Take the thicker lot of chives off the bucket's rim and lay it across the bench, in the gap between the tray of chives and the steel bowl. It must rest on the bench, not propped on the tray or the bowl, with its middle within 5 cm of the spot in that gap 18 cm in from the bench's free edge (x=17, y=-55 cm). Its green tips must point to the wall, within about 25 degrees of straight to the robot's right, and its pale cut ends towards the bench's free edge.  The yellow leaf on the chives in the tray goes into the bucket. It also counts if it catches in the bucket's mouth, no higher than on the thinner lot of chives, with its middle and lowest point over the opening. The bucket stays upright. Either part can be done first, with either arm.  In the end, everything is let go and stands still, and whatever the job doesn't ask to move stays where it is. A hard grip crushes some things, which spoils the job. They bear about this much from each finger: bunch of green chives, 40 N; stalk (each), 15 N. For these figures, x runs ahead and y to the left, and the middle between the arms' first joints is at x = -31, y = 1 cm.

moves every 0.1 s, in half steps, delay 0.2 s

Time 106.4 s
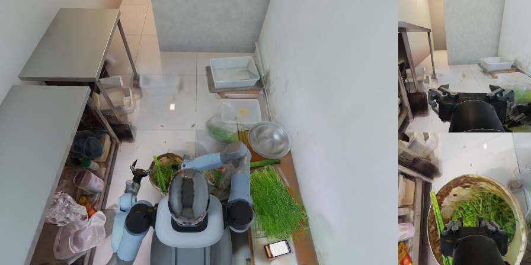C560 R455869386455585529588548494035e562752363 L416815382516527595599501484104e410785220

R550416485500500500527e576460483
R564428484500500500520e588470472
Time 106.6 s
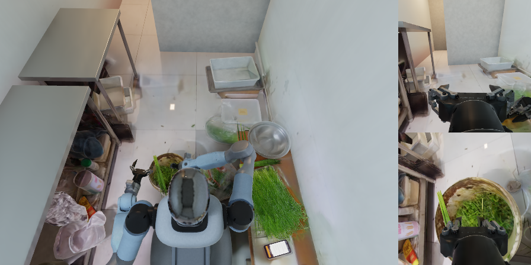C560 R457859384455585528587549494044e569748363 L416815382516527595599501484104e410785220

R562454483498500500525
R548466486500498500516
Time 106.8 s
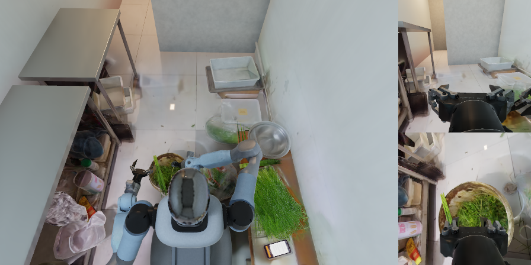C560 R465849383455585529587548494064e578743361 L416815382516527595599501484104e410785220

R527484491500500500509
R510496498
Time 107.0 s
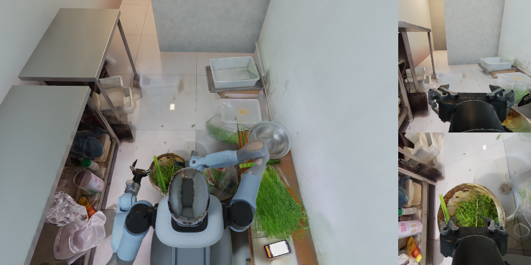C560 R470846381455585528587549494077e584740358 L416815382516527595599501484104e410785220

hold
hold
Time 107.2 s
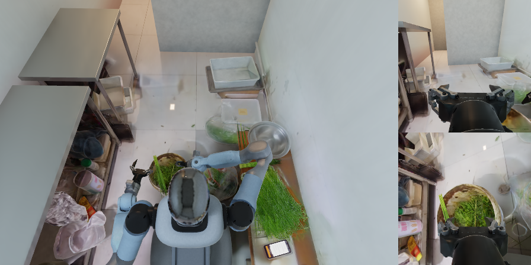C560 R471845381455585528587549494079e586739358 L416815382516527595599501484104e410785220

hold
hold
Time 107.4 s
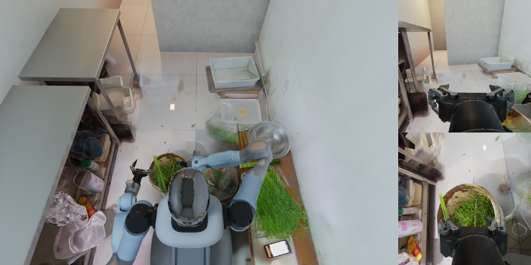C560 R471845381455585528587549494079e586739358 L416815382516527595599501484104e410785220

hold
hold
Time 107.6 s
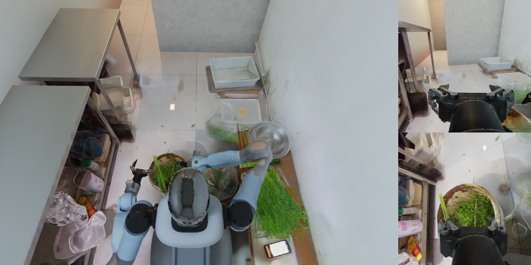C560 R471845381455585528587549494079e586739358 L416815382516527595599501484104e410785220

hold
hold
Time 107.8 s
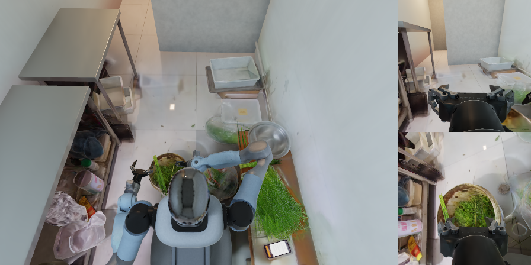C560 R471845381455585528587549494079e586739358 L416815382516527595599501484104e410785220

hold
hold
